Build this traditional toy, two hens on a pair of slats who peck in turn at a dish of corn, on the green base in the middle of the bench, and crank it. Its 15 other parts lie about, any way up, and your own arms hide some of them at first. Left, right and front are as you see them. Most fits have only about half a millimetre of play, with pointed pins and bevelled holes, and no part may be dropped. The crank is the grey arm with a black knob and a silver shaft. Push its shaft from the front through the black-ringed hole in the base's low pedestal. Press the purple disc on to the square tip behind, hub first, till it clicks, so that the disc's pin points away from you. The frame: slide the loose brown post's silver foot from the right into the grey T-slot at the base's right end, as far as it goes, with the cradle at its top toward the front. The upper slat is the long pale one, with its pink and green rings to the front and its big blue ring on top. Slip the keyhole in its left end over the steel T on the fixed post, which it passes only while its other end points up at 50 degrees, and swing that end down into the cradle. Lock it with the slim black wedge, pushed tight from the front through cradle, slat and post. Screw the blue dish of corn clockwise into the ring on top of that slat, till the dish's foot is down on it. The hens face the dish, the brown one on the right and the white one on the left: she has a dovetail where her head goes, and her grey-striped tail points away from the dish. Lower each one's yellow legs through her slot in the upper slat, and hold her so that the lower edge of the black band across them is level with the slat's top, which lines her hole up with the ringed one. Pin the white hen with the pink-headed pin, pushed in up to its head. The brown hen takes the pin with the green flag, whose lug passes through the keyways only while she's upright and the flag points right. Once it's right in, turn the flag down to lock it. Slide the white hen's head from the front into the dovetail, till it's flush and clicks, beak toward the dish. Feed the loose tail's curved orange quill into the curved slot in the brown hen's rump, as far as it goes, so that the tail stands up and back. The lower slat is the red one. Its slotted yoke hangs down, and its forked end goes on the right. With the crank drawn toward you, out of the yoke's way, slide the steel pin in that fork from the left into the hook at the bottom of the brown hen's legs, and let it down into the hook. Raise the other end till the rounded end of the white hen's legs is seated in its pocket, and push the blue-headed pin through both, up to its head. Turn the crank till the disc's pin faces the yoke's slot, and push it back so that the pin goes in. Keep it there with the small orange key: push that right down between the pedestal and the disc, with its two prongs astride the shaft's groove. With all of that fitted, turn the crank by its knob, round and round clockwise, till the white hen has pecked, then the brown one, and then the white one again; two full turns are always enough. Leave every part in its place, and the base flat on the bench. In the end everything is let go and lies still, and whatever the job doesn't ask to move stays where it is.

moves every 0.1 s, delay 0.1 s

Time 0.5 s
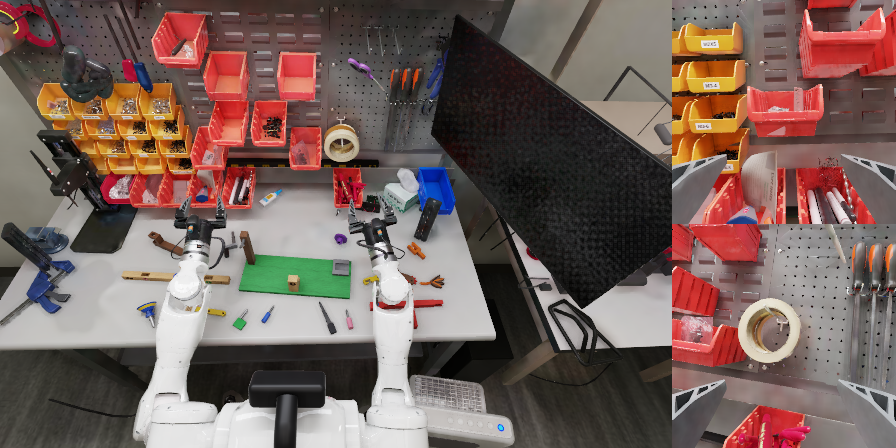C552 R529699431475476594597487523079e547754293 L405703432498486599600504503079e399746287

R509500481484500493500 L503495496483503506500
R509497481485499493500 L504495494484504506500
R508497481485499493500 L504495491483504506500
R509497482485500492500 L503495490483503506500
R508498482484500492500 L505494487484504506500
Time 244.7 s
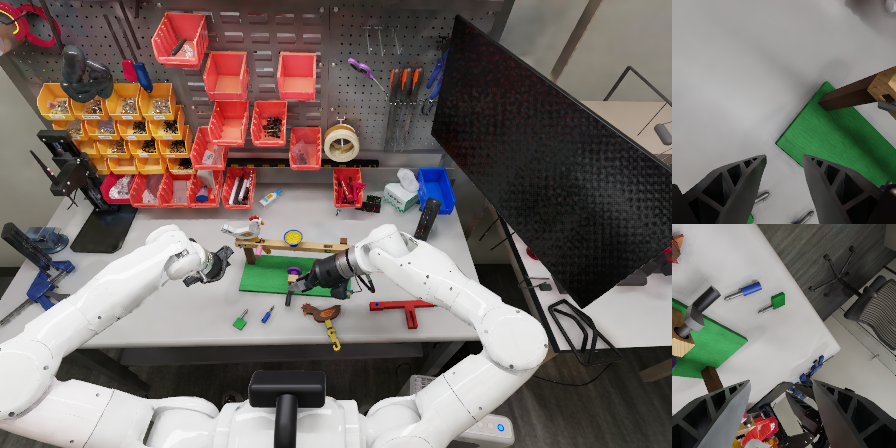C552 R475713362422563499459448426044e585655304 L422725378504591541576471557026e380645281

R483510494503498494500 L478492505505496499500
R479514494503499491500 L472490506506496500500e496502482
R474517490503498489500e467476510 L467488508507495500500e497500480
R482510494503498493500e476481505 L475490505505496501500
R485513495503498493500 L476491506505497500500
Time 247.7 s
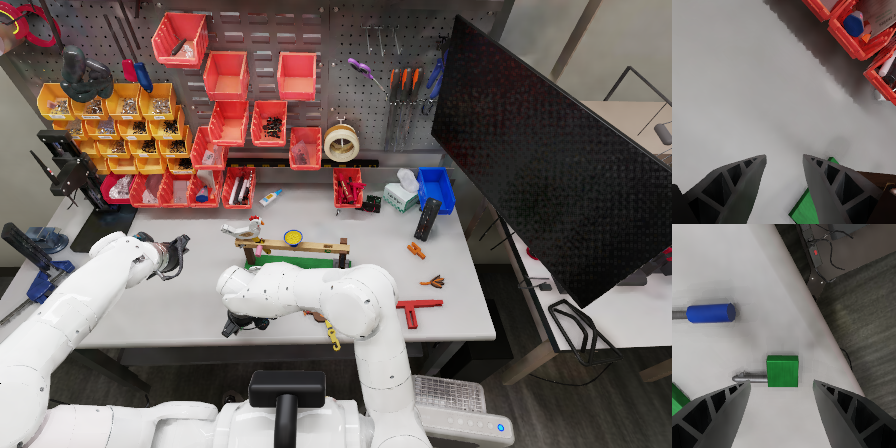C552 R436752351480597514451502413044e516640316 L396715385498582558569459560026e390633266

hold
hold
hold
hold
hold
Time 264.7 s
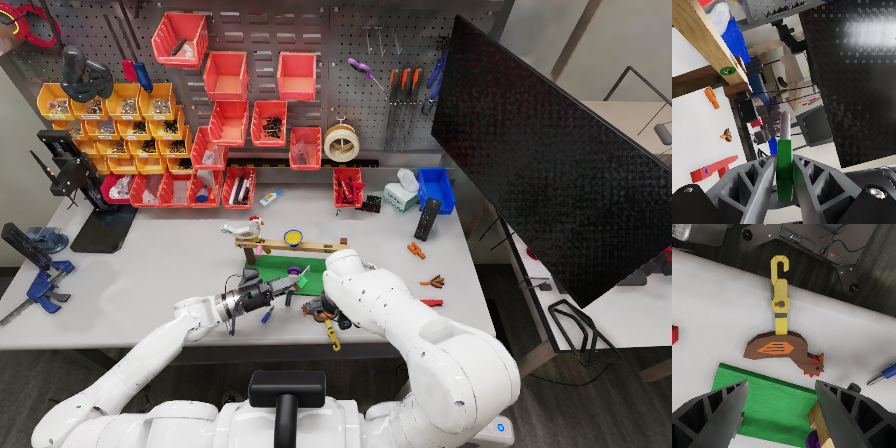C552 R504732354490598519404496471047e545619279 L484713365593491536503406467010e370715274

R515519491489515500500e493503516
R515518489488515500500e495504518
R512517488487515500500
R513516488488514500500
R512515488488514500500
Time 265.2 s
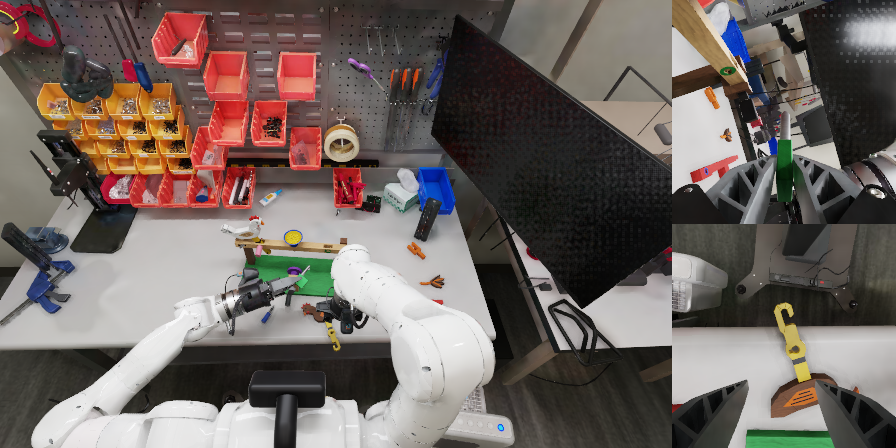C552 R511741347493600500400493499047e539621287 L484713365593491536503406467010e370715274

R511514487487514500500
R508513490487514500500e504509523
R507511492488514501500e512510525
R502510494488514503500
R501509494487514503500
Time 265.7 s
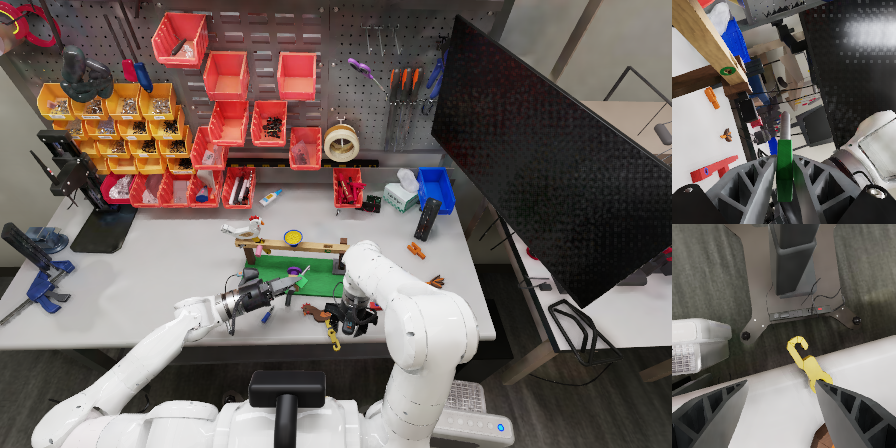C552 R515748341489597479403495525047e538624297 L484713365593491536503406467010e370715274

R501507497487514502500e510514524
R500506500488514503500e519516524
R494504503489515505500
R494504505489515505500
R495504511489515505500e524521523
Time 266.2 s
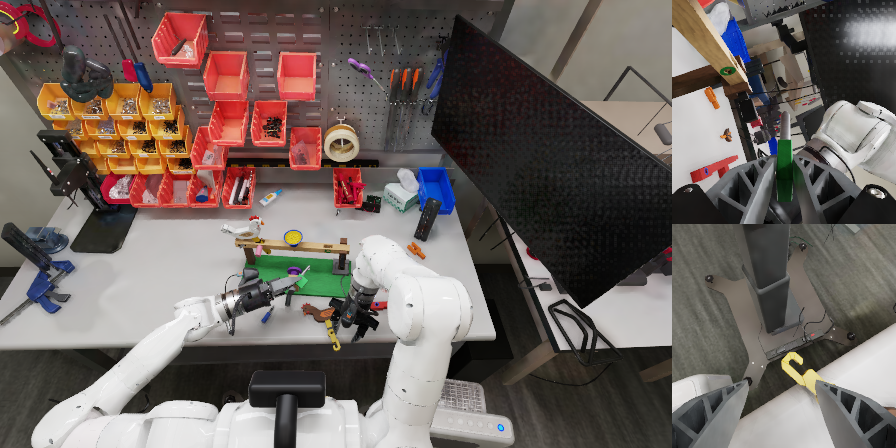C552 R514750339475589462413497550047e542632308 L484713365593491536503406467010e370715274

R495504514490515505500e535525522
R490502520491516507500
R489502524492516507500
R492502529494515506500e527529516
R494502528495513505500e528528513
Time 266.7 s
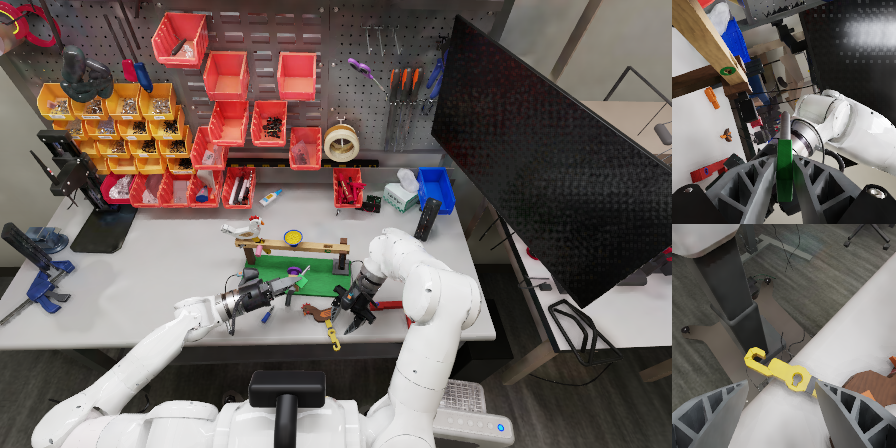C552 R511752348456579457430500572047e552643318 L484713365593491536503406467010e370715274

R492500524497511506500
R493500519498509504500
R496500516498507503500
R497500514498505502500
R498500511499505502500
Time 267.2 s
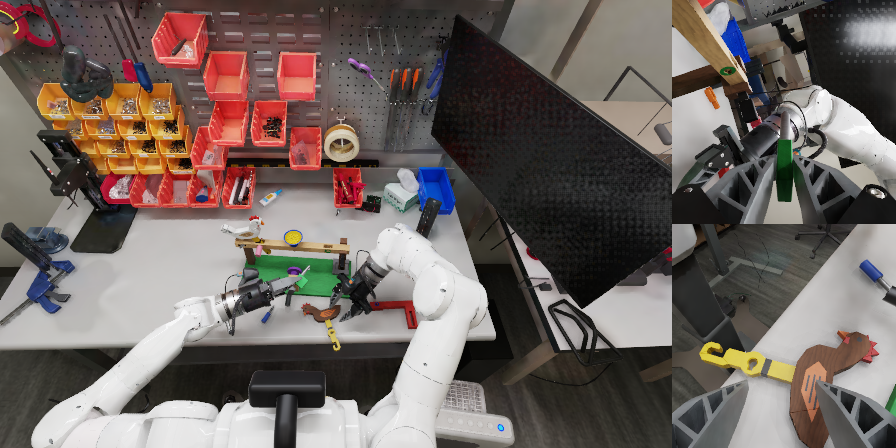C552 R508752358444573460442500582047e559652323 L484713365593491536503406467010e370715274

R497500510499504502500e509509501
R498500509499504502500e509509501
R499500508500503501500
R499500508500503501500
R498500507499503501500
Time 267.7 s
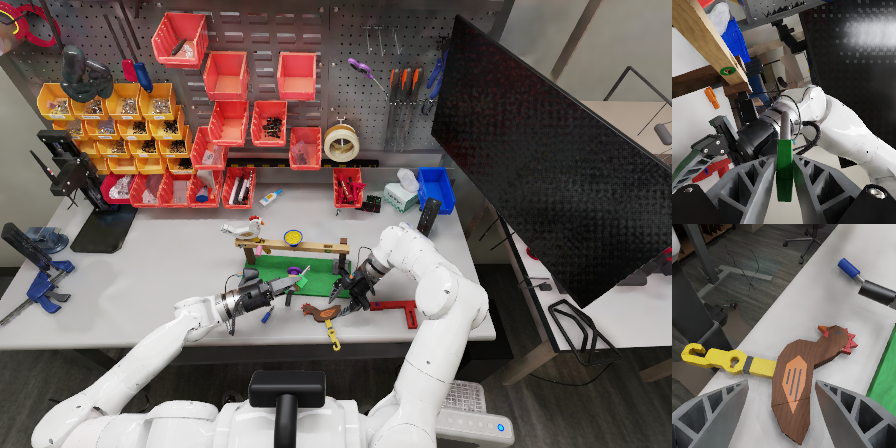C552 R507752362440571463447500585047e562655324 L484713365593491536503406467010e370715274

R499500504
R500499502
R500499502
hold
hold
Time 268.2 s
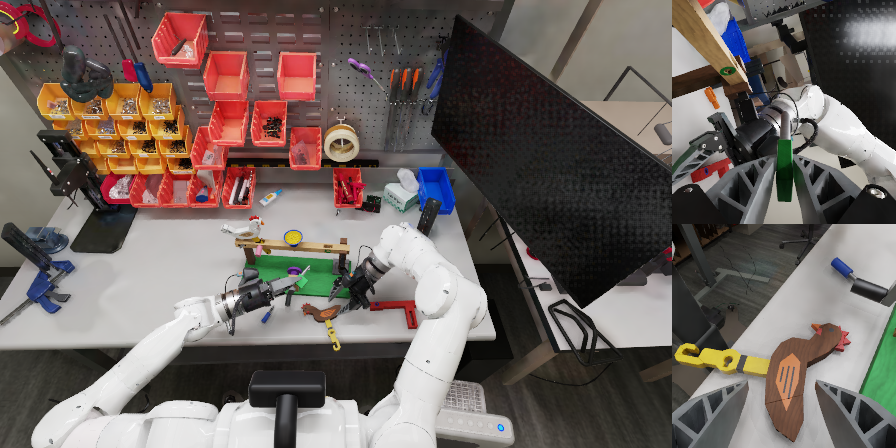C552 R507753363439570463449501586047e562657325 L484713365593491536503406467010e370715274

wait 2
R499507500
R499513499
R499515498
R501512497
R502510498
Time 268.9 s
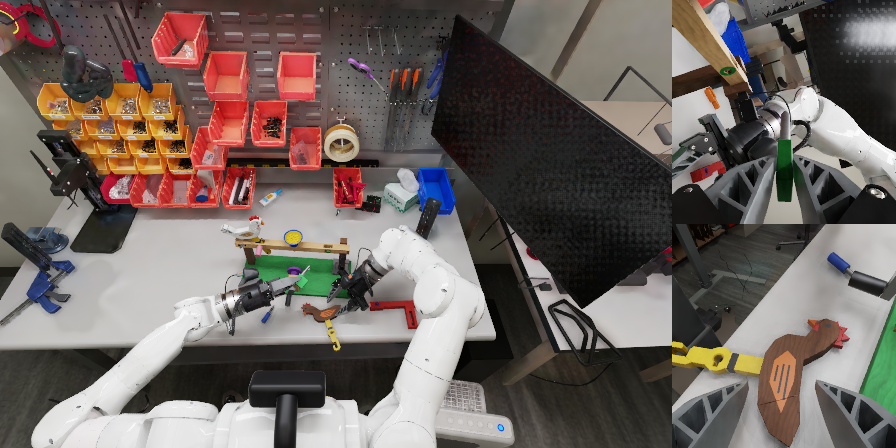C552 R505756363437569464450500587047e561659326 L484713365593491536503406467010e370715274

R502509498
R501510498
R501510498e504506501
R502510498e505506501
R501507499
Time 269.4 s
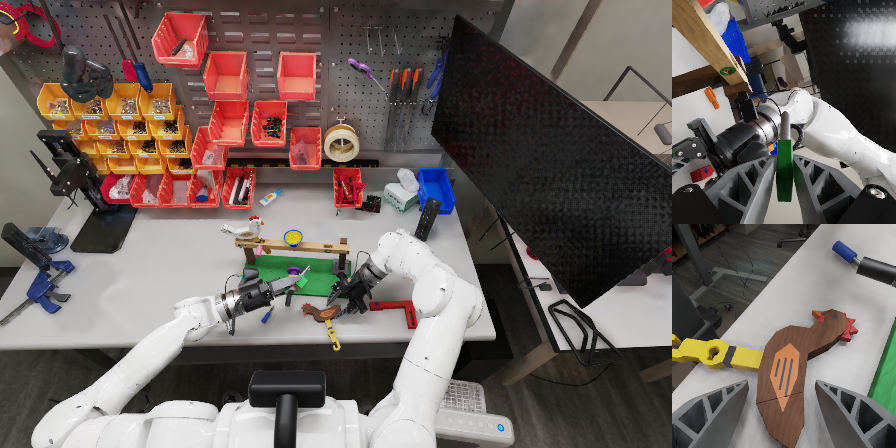C552 R505760363438569464450501587047e562661327 L484713365593491536503406467010e370715274

R501504499501500500460
R502502499501500500460
R503501499500499499466
R503501500500499499467
R501501500501499499467
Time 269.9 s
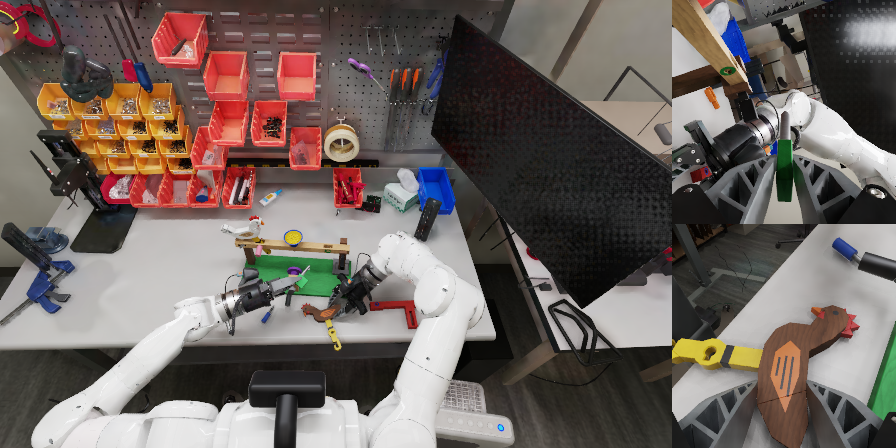C552 R505761363437569464451500587033e563661327 L484713365593491536503406467010e370715274

R501501499500499500467
R501501499
hold
hold
hold
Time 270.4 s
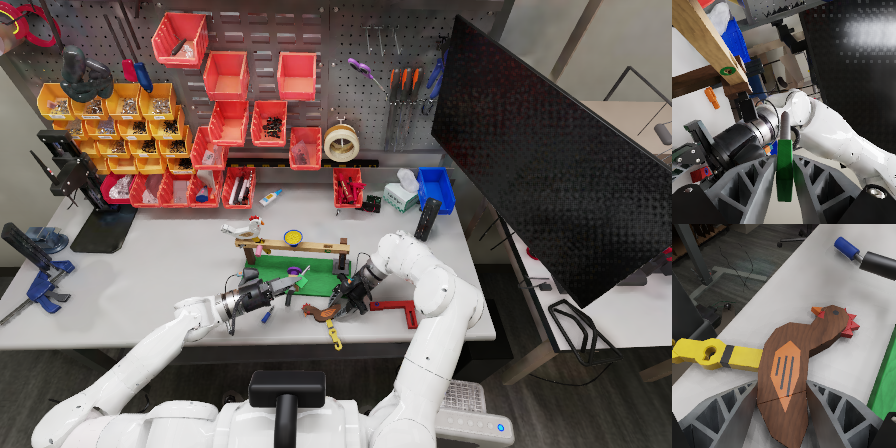C552 R505761363438570464450500586033e563661326 L484713365593491536503406467010e370715274

R502487498
R503473496500501499490
R510471490502503499490
R517477481503505498490
R524484474502505496490
R514488484502503498490
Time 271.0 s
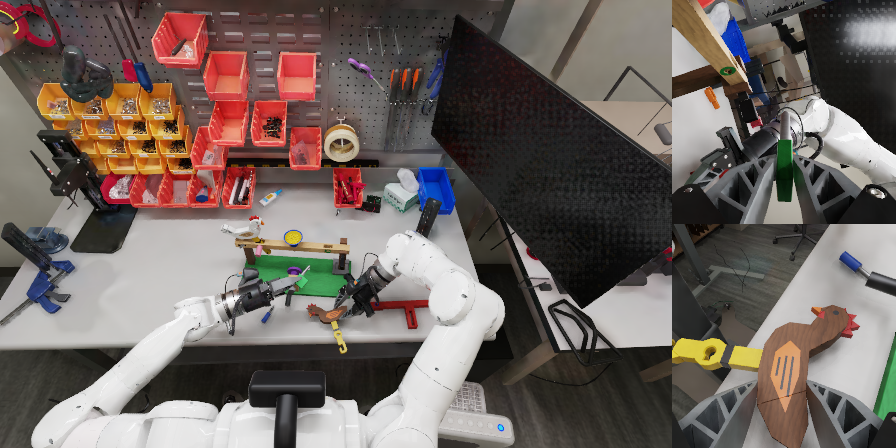C552 R511752357439572468454500589033e568652318 L484713365593491536503406467010e370715274

R515491484502503498490e519489475
R520492479503504497490e523487467
R523489475503505497490
R516491482502503498490
R520490486504505497490
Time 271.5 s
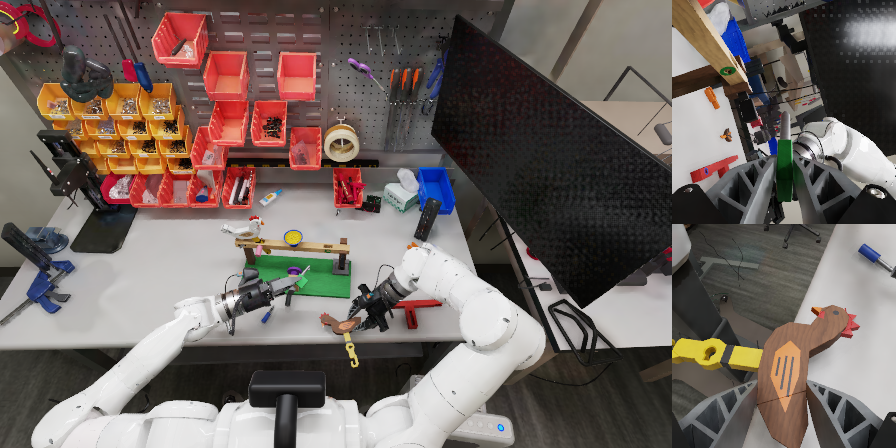C552 R520748347440576475460499592033e577643302 L484713365593491536503406467010e370715274

R527489487507508496490
R529487486508509496490
R528486498511511496490
R528485511514512496490e509494451
R525486522515512496490e506497462
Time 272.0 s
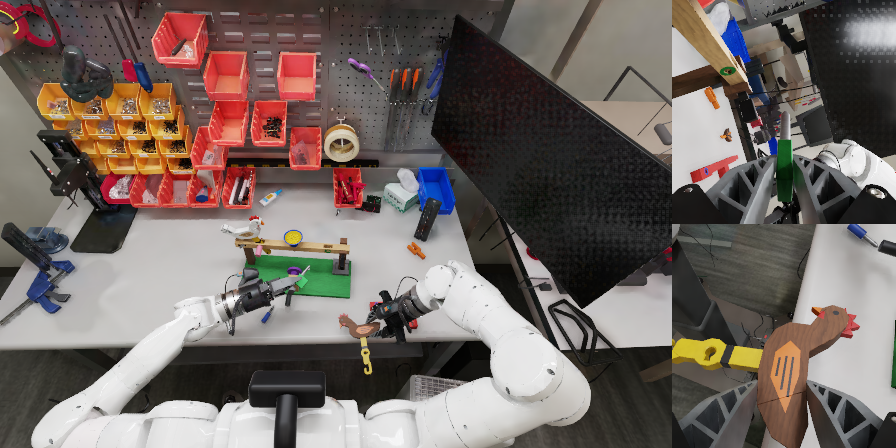C552 R534743343444583495475489596033e582638282 L484713365593491536503406467010e370715274

R520488528514511497490
R513492520509507498490
R513491520510507497490
R515489527513508497490
R512490521510506498490
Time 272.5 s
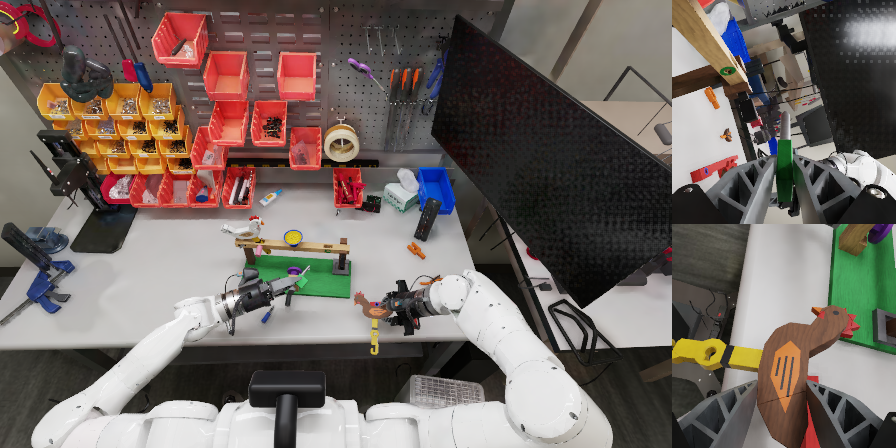C552 R543738355450583523491469595033e583636270 L484713365593491536503406467010e370715274

R510490522510506498490
R511486528513507497490
R509487524511505497490
R508483528513505498490
R508477536517506498490
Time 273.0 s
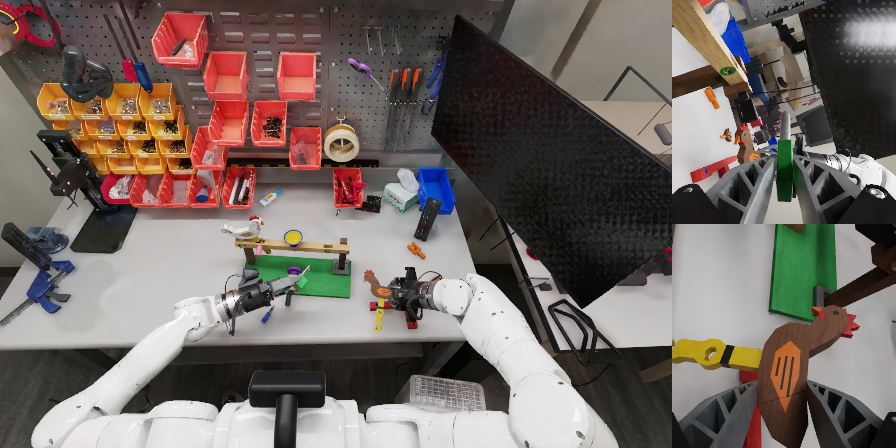C552 R548732368457578545500451587033e583636266 L484713365593491536503406467010e370715274

R506471541519506498490
R504470542519504497490
R501467543520503497490
R499466544520502498490
R495465542519501498490
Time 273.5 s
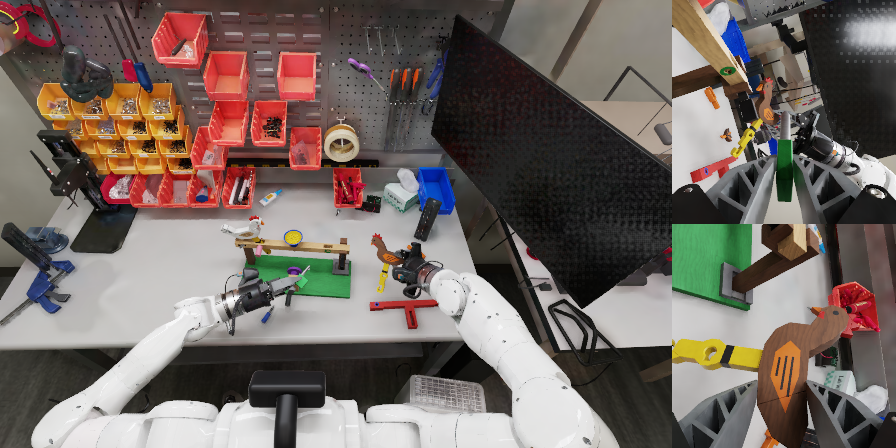C552 R552718390466560572505424565033e584638266 L484713365593491536503406467010e370715274

R493464540520501498490e503503516
R485462535520498499490
R480462531519496498490
R473460527519495498490
R468460523519494499490
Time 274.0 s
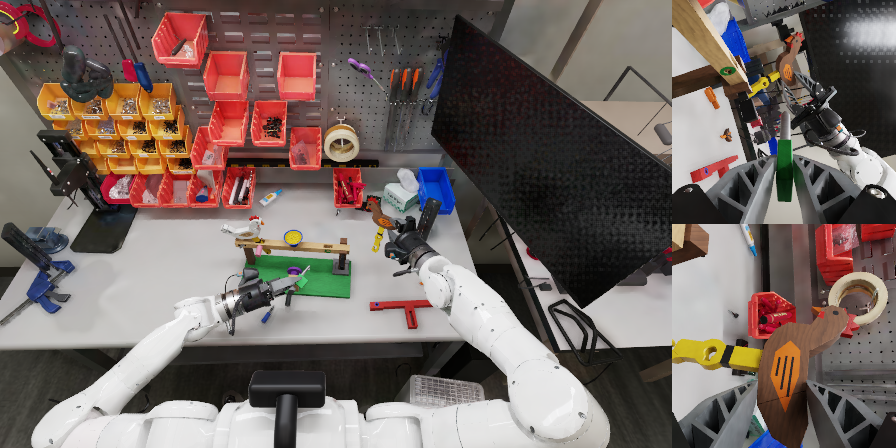C552 R546699408466532588501406535033e586640273 L484713365593491536503406467010e370715274

R462462516518491499490
R459463512518490498490
R460475500513489497490
R463488490507489496490
R464491486506489495490
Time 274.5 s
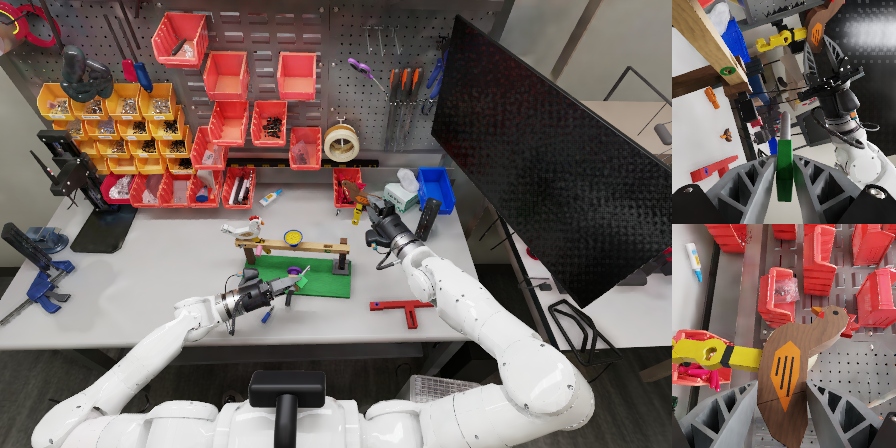C552 R528683413452509587495400507033e586642281 L484713365593491536503406467010e370715274

R477493491504493497490
R479500487501493497490e502502497
R477504481500492496490
R476502479500492496490
R480501483501493496490
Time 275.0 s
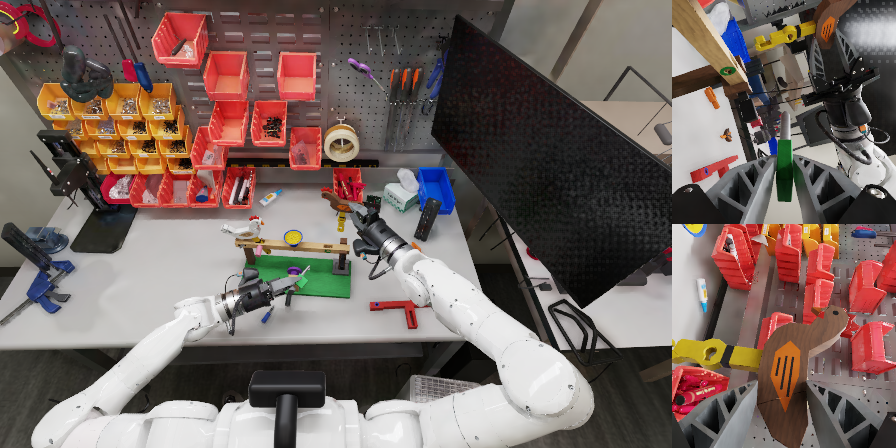C552 R515683406441510580487401503033e586641281 L484713365593491536503406467010e370715274

R486500489501495497490
R490503492500497498490
R492505493500497498490
R492505494500497498490
R494504495
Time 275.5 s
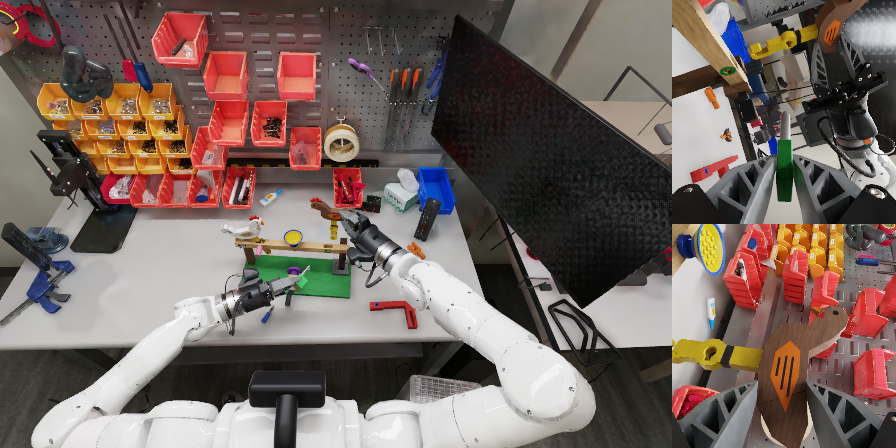C552 R510686401436513576483401502033e585640280 L484713365593491536503406467010e370715274

R494504495501498499490
R494504495
R495504496500498499490
R494504495
R497502498
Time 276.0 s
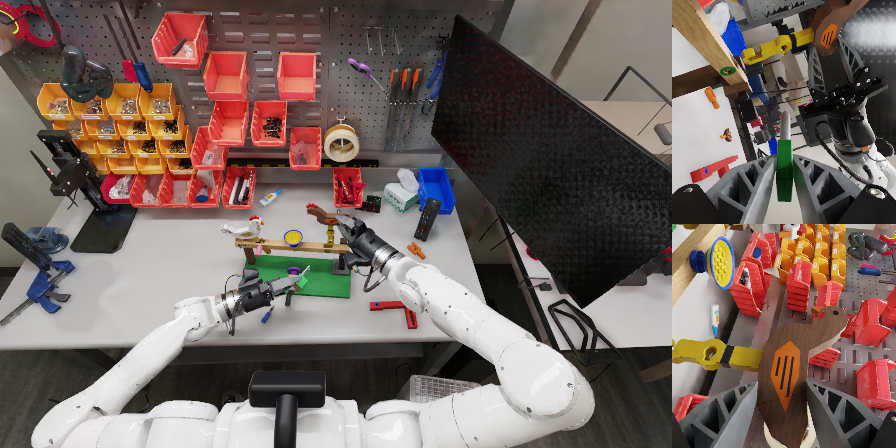C552 R507688399434513574482402501033e585640281 L484713365593491536503406467010e370715274

R498500499
hold
R499498500
R499498500
R499498500
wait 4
R499502499501499501490
R499504497501499502490
R500506497501499503490
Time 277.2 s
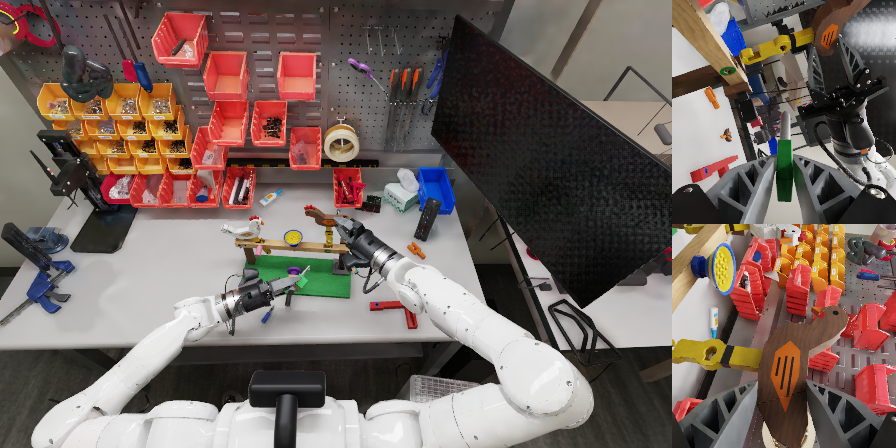C552 R506688399433512574482402500033e585641281 L484713365593491536503406467010e370715274

R500507498
R500507499
R500506500
R500506500
R500505501
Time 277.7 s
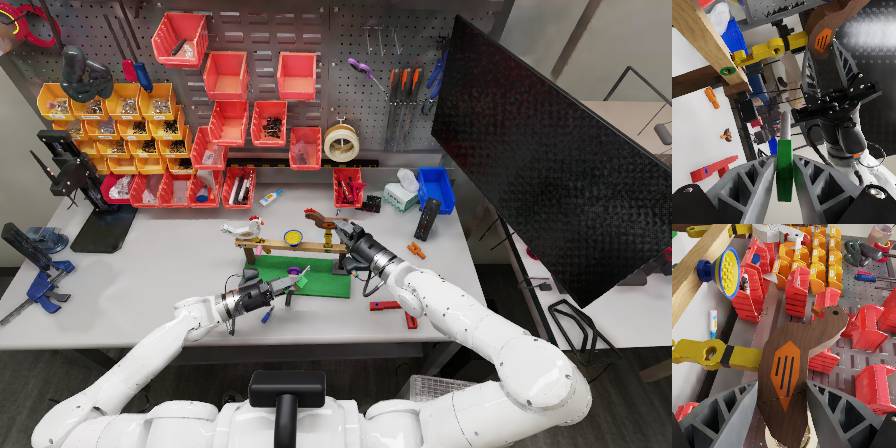C552 R506691398433510573484401499033e586642283 L484713365593491536503406467010e370715274

R500503501
hold
hold
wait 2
R501506500
R501513500
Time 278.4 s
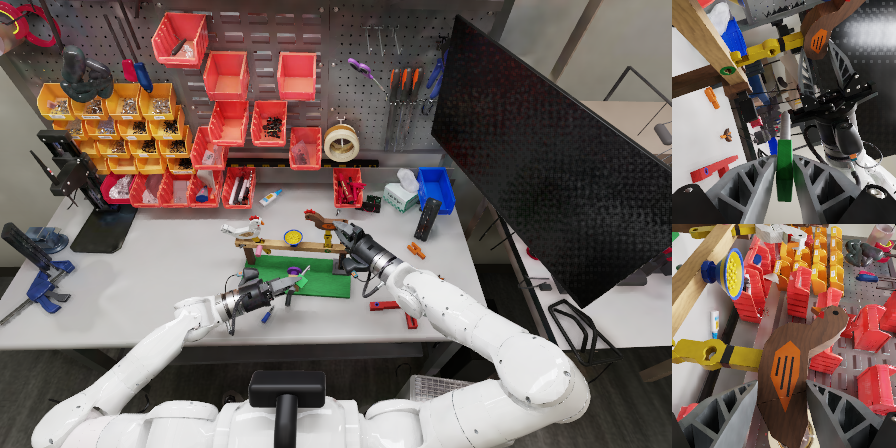C552 R506692398432510573484401499033e586643284 L484713365593491536503406467010e370715274

R501521500
R501523500
R501521500
R501516500
R500512500
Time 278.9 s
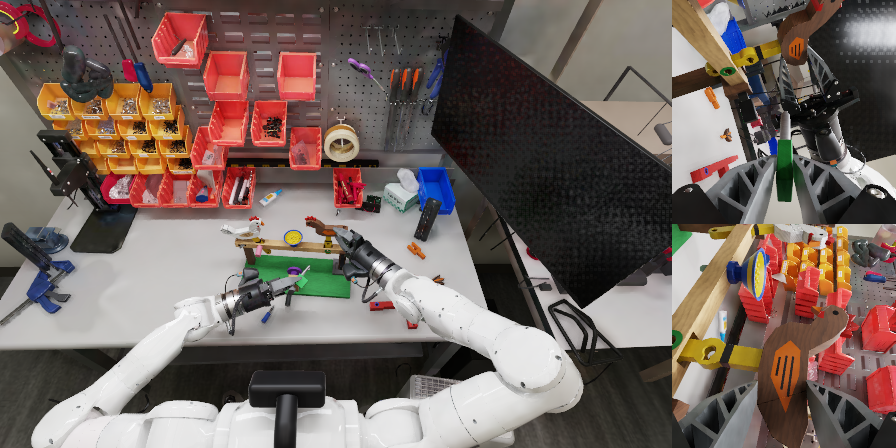C552 R506700399433510573484401499034e587646289 L484713365593491536503406467010e370715274

R499512499
R499510499
R500508499
R500505500
R500505500
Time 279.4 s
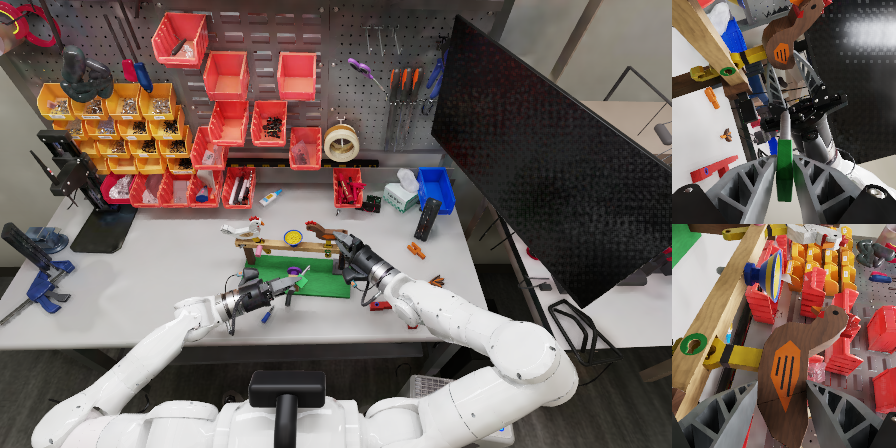C552 R506705399433510573484401499033e587647292 L484713365593491536503406467010e370715274

R499506500
R499507499
R499504499
hold
hold
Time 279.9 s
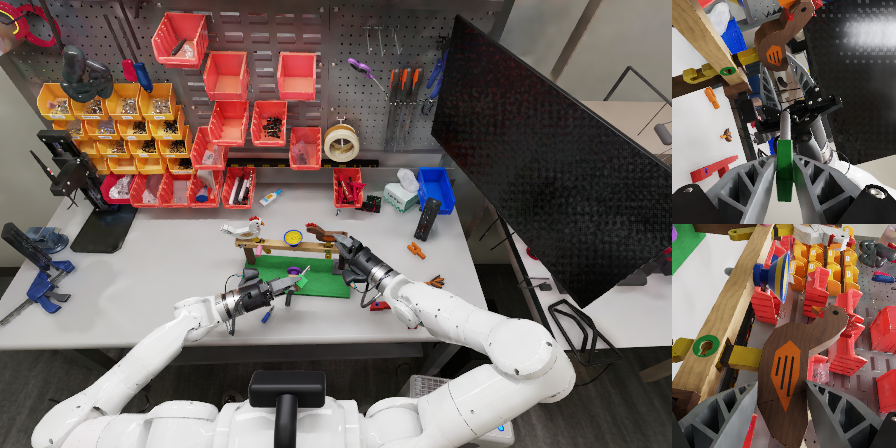C552 R506707399433510573484401499033e587648293 L484713365593491536503406467010e369713274

hold
L500492487
L500484475
L492475467500500499491
L481472467499498498491
L476484482498498500491e514375512
